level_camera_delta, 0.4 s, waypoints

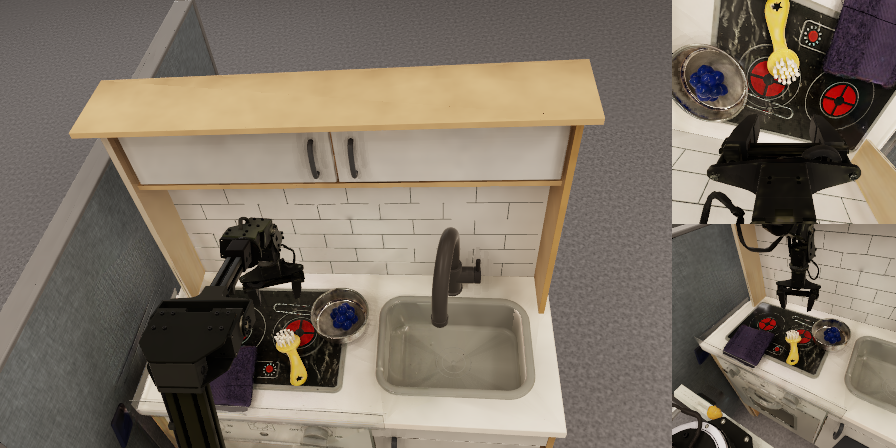R -200 795 584, -5 100 3, -98 -5 -19, 56. Camera 882, -10 74 67, 99 13 0

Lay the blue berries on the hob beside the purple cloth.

R590526490496489494500
